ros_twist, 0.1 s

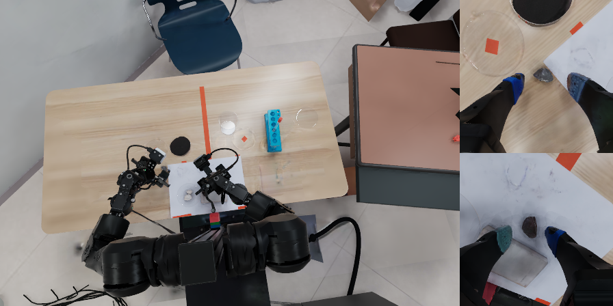R 215 -9 21, 21 12 -97, 51 -86 0, 41. L 281 175 41, 35 -32 -88, -67 -74 0, 50. Camera 68 -54 1015, 23 -4 -97, -14 -99 0

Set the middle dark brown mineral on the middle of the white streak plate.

right_twist: {linear: {x: 0.002, y: -0.003, z: -0.030}, angular: {x: 0.00, y: 0.00, z: 0.00}}
right_gripper: {position: 0.042}
left_twist: {linear: {x: 0.000, y: 0.000, z: 0.000}, angular: {x: 0.00, y: 0.00, z: 0.00}}
left_gripper: {position: 0.050}
